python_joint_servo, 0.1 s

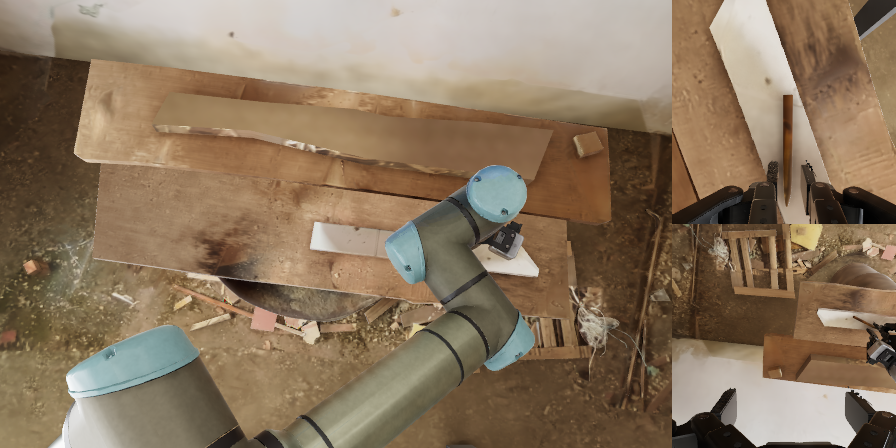R joints 45 -127 110 -96 -71 -40, 373 -462 441, 49 -2 -87, 2 100 -2, 87. L joints 34 -40 62 -113 -91 -118, 547 -188 43, -1 -2 -100, -89 47 0, 21. Camera 336 25 973, 26 0 -97, 0 -100 0
right.servo_j([0.782, -2.220, 1.917, -1.671, -1.244, -0.691])
right.gripper.move(0.087)
left.servo_j([0.586, -0.701, 1.075, -1.970, -1.583, -2.060])
left.gripper.move(0.021)

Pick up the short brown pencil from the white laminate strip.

left.servo_j([0.590, -0.698, 1.078, -1.976, -1.585, -2.057])
